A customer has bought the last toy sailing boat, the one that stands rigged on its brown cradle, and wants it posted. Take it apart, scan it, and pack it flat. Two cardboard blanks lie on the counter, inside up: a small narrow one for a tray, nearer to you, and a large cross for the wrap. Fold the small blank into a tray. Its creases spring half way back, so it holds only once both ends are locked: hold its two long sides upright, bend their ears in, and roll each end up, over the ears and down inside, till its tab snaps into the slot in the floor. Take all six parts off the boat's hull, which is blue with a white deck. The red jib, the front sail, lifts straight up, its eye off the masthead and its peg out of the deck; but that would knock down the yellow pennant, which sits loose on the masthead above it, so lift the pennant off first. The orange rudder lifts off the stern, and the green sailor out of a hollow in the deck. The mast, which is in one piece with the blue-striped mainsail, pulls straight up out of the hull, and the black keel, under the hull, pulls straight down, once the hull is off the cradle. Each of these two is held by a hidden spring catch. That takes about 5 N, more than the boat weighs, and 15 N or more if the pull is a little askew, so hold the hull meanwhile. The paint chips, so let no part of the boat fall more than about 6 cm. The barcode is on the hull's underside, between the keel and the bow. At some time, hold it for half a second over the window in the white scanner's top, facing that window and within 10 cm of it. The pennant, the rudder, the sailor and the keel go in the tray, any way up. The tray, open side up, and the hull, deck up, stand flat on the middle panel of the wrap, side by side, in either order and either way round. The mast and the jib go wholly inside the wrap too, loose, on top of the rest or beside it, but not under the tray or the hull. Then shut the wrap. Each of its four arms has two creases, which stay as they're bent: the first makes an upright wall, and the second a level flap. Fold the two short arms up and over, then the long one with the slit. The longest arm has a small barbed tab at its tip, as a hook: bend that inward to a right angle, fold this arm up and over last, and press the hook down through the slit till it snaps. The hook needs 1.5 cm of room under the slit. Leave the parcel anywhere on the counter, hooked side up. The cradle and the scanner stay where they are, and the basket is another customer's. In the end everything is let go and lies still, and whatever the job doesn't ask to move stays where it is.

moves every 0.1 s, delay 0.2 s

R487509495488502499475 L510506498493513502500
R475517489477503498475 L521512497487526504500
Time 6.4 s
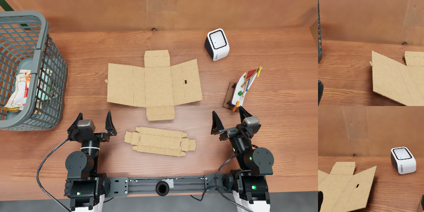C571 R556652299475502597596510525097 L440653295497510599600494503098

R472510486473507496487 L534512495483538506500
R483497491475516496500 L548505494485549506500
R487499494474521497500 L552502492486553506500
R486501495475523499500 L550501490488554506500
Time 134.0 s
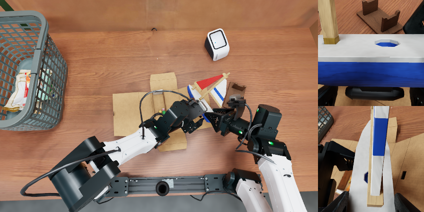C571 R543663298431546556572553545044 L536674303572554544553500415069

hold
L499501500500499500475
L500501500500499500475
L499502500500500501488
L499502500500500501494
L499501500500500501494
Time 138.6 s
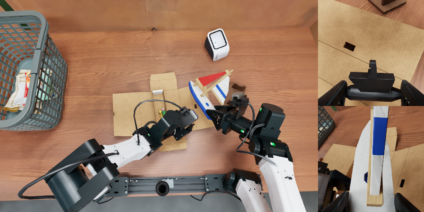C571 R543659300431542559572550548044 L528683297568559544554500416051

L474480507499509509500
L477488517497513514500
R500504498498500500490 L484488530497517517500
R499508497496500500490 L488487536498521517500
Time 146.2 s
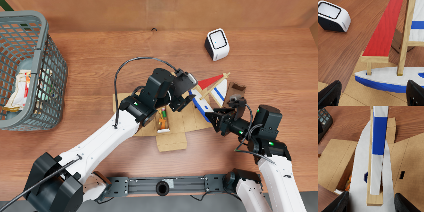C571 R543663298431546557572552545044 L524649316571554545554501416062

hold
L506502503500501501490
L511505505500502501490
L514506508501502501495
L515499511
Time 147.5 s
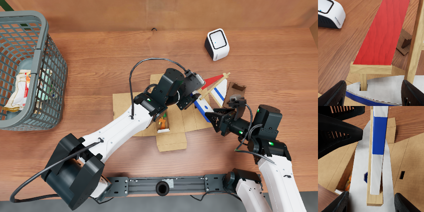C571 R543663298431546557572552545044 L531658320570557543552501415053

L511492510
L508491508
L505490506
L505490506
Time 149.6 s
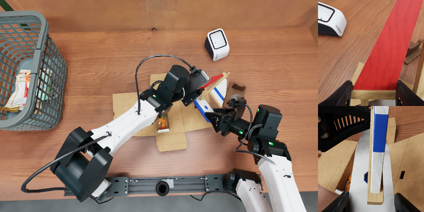C571 R543663298431546557572552545044 L535657323571555545552502415041

L505491503
L506488504
L508486504
L508485505
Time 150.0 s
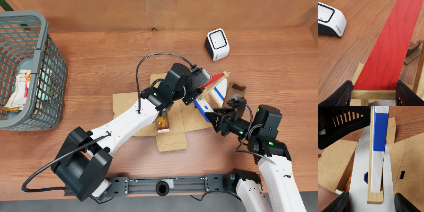C571 R543663298431546557572553545044 L536656324570556544552502415041

L509484505
L509484505
L506489503
L503494502
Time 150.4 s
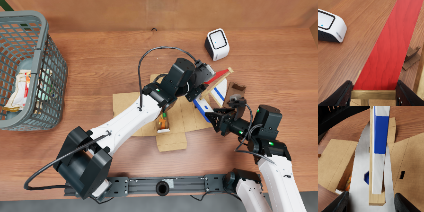C571 R543663298431546557572553545044 L538651325571555544551502414041

hold
hold
L493493496
L485487491
L477481486500498499500
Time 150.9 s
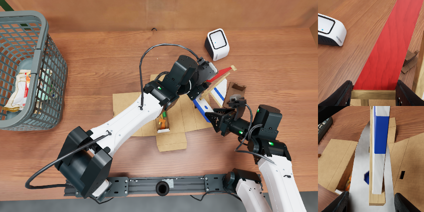C571 R543663298431546557572553545044 L540649326571555544551502414041

L470473482501497499500
L467476479497491499500
L465484482493485500500
L468498486489481502500
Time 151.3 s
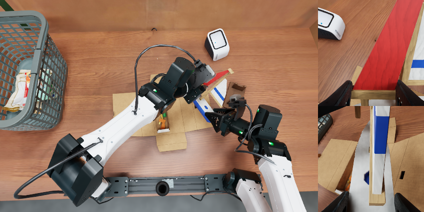C571 R543663298431546557572552545044 L536648322570558542551501414041

L472506489488478502500
L472511489485474503500
L472514486483471504500
L471512487482468503500
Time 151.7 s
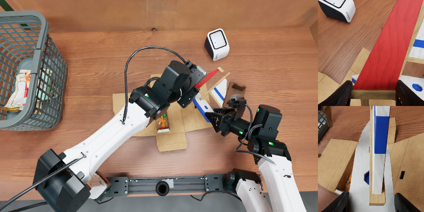C571 R543663298431546557572552545044 L526647316559567546566494425041

L472507490484466502500
L475502492485465501500
L477503494486464501500
L478508494485464502500
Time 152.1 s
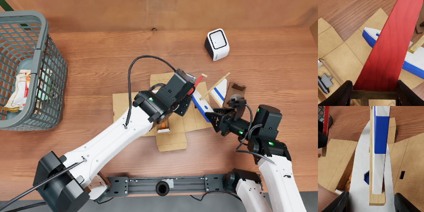C571 R543663298431546557572552545044 L517655309537583542585487450041

L477515493483464503500
L478518492483464504500
L479517491483465503500
L480520491484465503500
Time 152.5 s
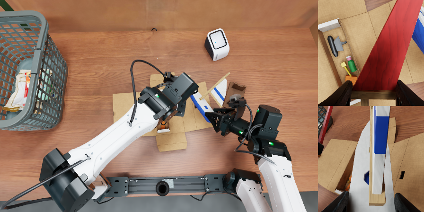C571 R543663298431546557572552545044 L509659304517593533598488484041

L479523491483465503500
L484530493486471502500
L487536496489476501500
L491539496493485500500
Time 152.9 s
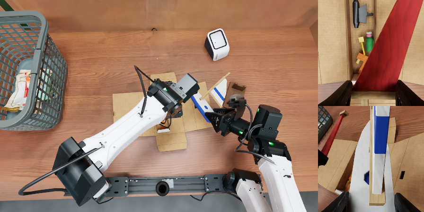C571 R543663298431546557572552545044 L503666299501598518598496517041

L492544495495491500500
L492533494496495501500
L492520494496497501500
L493510497497497500500
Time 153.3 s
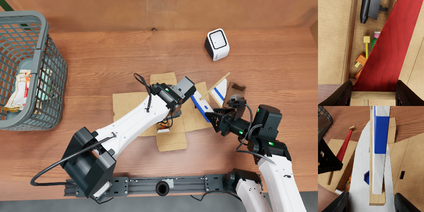C571 R543663298431546557572552545044 L502677299499599513595497531041

L494508498498498500500
L494508497498498500500
L494508497
L494506497
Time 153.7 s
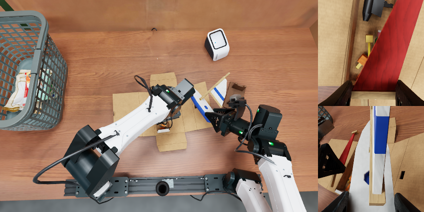C571 R543663298431546557572552545044 L502679299498599512595498532041

L497503499
hold
hold
hold
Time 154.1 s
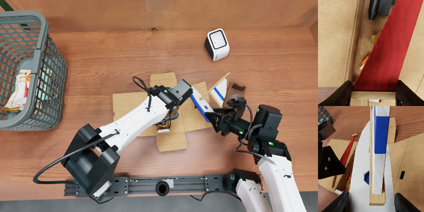C571 R543663298431546557572552545044 L500681298498599510594499533041

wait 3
L498503502499498500500
L497508504499496499500
L497511504499496500500
L497514502498497501500
L498515500
L499515499
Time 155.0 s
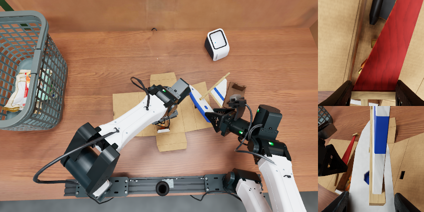C571 R543663298431546557572552545044 L500682299499599510593497537041

L499515499
L499515498
L499511498
L499507498
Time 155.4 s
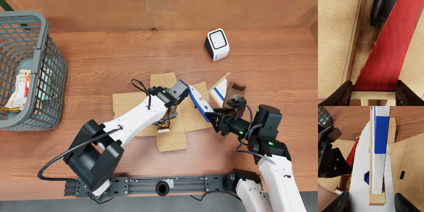C571 R543663298431546557572552545044 L500686300499600510593498538041

L500504499
L500503499
L500503499
L500503500
hold
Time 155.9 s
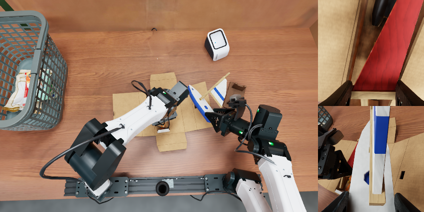C571 R543663298431546557572552545044 L499688299498600509593498538041

hold
hold
hold
L501499500500501499514
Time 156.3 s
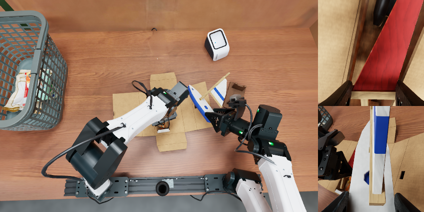C571 R543663298431546557572552545044 L499689299498600508593499538041

L500499500500501499513
L500499500500501499507
hold
hold
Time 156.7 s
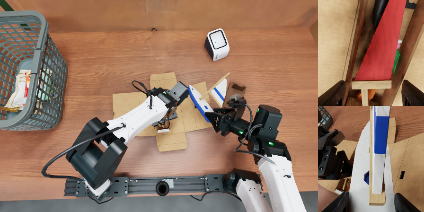C571 R543663298431546557572552545044 L499689299498600508593499538054

hold
hold
hold
L500484500
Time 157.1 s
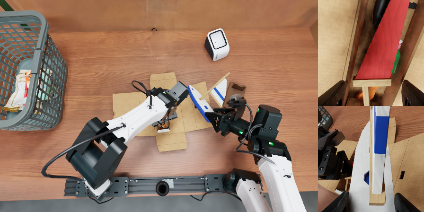C571 R543663298431546557572552545044 L499689299498600508593499538054

L500470500
L506458503505505498500
L514448510512510494500
L519450510517517493500
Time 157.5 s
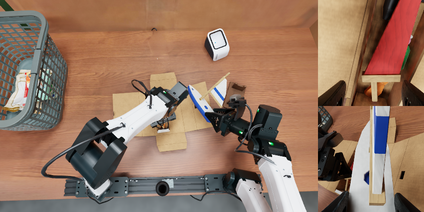C571 R543663298431546557572552545044 L498687297495600505593502537054

L519456508520522494500
L521460506523529494500
L519464503525533496500
L517466501526535498500
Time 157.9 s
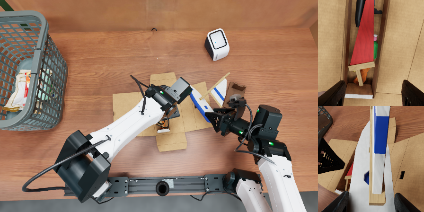C571 R543663298431546557572552545044 L503675301507598520597489522054

L518466500527536498500
L517467500527537499500
L517467499528537499500
L519467497527538499500
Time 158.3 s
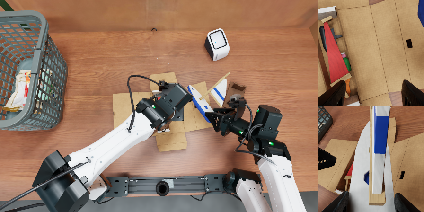C571 R543663298431546557572552545044 L510665303526588540596478484054

L521468494526538499500
L522469493526538499500
L523471492525538498500
L521476493522534499500
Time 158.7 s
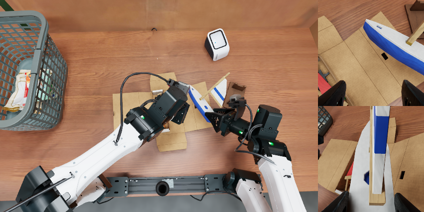C571 R543663298431546557572552545044 L517656305547572551583484446054

L521480495519530499500
L525491500514523499500
L528501505510517499500
L521509504504511501500
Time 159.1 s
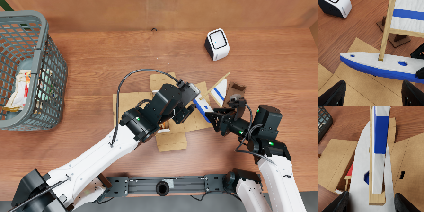C571 R543663298431546557572552545044 L524648306565558549562497421054

L513505501502506501500
L509493500502504499500
L507490500502503498500
L507491500502502498500
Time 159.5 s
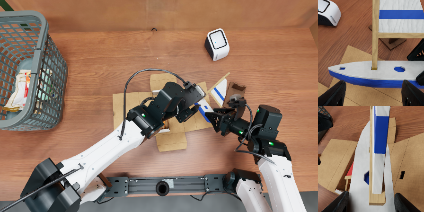C571 R543663298431546557572552545044 L529652307569557545554502416054

L507491500501502498500
L506491500
L505493501
L503497500
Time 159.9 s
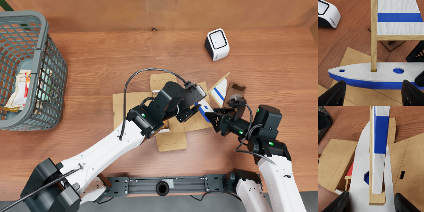C571 R543663298431546557572552545044 L529651307570556545553502415054

hold
hold
hold
hold
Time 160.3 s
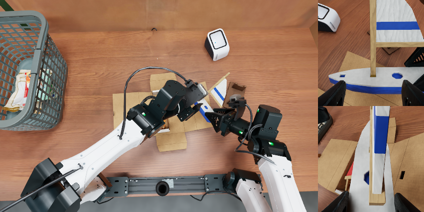C571 R543663298431546557572552545044 L530649308571555544552502415054

L504504502500499499476
L508508505499499499476
L511510506499499499488
L511510505
L512506505
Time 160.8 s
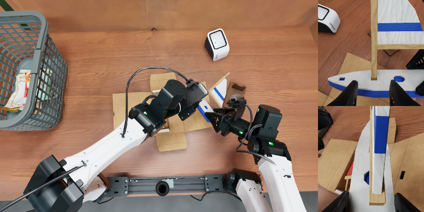C571 R543663298431546557572552545044 L531650309571554545552502415030

L512504506
L511505506
L511506506
L511506506
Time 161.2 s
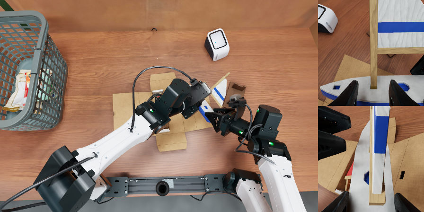C571 R543663298431546557572552545044 L535654311571555544551502414030

L511506506
L511506507
L510506507
L507504505
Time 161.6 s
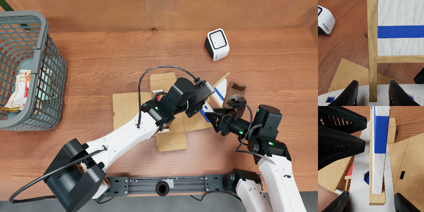C571 R543663298431546557572552545044 L538656313572555543551501414030

L503502502
L502499502
L502499502
L501499502
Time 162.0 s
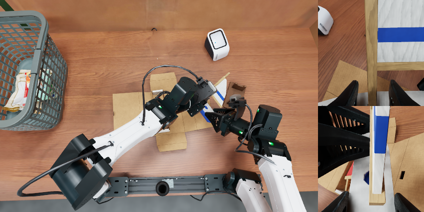C571 R543663298431546557572552545044 L540658314572555543550501414030

L501500501
hold
hold
hold
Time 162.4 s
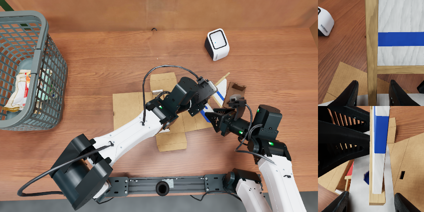C571 R543663298431546557572552545044 L541657314572554544551501414030

hold
hold
L500501499500500500470
L500501499500500500470
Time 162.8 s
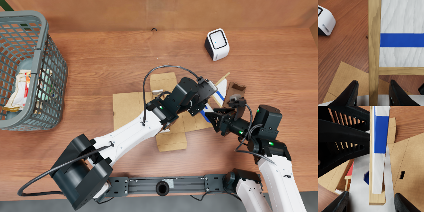C571 R543663298431546557572552545044 L541657314571554545553501415030

L500501499499500500491
L499501499499500500493
L499501499499500500493
L499501499500500501493
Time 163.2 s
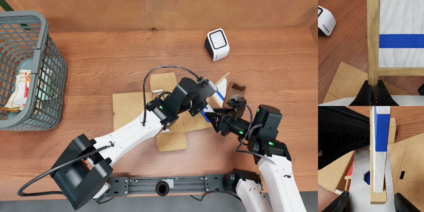C571 R543663298431546557572552545044 L541657314571554545553501415007

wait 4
R500502499499500501490 L501496500501501499493
R499505497497500501490 L502491501502501498493
R499507496496500501490 L503486501502501497493
R498509495495500501490 L504481502503501496493
R498512494494500501490 L505477503504501495493
R498514492493500501490 L506472503505501494493
R497514492494500501490 L506472503505501494493
R498514493494500501490 L506473503505501494493
R498514493494500501490 L506473503505501494493
R498514493494500501490 L506473503505501494493
R498514493494500501490 L506473503505501494493
R497514492494500501490 L506473503505501494493
R498514493494500501490 L506473503505501494493
R498513493494500501490 L506474503505501494493
R500507497496500500490 L501483502503500497493
R501499501 L498500497
R501498502 L498502496
R501498502 L499501496
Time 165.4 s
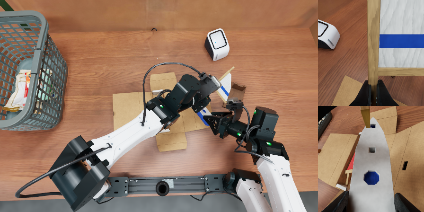C571 R542667296430548553571556542044 L543650316574548548553503415007

R501498502 L498501496
R501498502 L499502497
R501498502 L499502497
R501498502 L499502498
R501498502 L499502498
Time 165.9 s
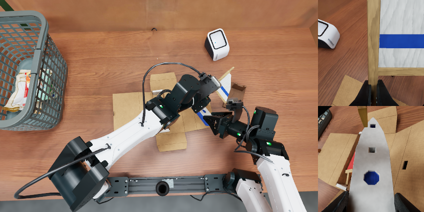C571 R542667296430548553571556542044 L543650316574548548553503415007

R501498502 L500503498
R501498502 L500503498
R501498501 L500504498
R500498501 L500504498
R500498501 L500504498
R500498501 L501497500496500504493
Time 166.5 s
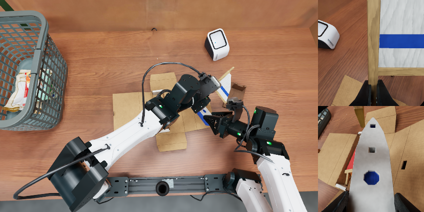C571 R542667296431549553572556542044 L543650316574548547553502415007

R500497501 L501491502494499507493
R500497501 L493479500497498505493
R500497501 L486471497501497501493
R499498500 L476470492501496500493
